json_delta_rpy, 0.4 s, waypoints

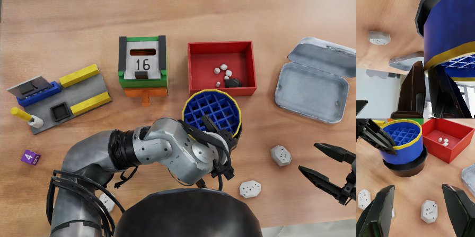R 168 -228 145, 59 69 -43, 71 -69 -15, 49. L 221 -95 99, 35 -52 -78, 83 56 0, 6. Camera 113 16 689, 25 -1 -97, -4 -100 0

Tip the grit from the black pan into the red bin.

{"right": {"position": {"x": -9.2, "y": -4.1, "z": 5.7}, "rotation": {"roll": -0.6, "pitch": -1.5, "yaw": 0.7}, "grip": 0.62}, "left": {"position": {"x": -0.5, "y": -5.3, "z": 2.0}, "rotation": {"roll": -0.5, "pitch": -0.5, "yaw": 0.0}, "grip": 0.00}}
